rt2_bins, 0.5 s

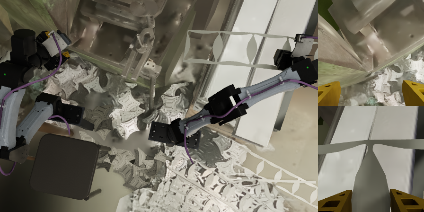R 342 -577 941, 68 9 -72, 4 -100 -9, 36. L 205 216 968, 68 -17 -72, -58 -73 -36, 63. Camera -109 -204 1969, 17 3 -98, 20 -98 0

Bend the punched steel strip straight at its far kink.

0 135 111 119 127 131 55 255 128 128 128 128 128 128 80
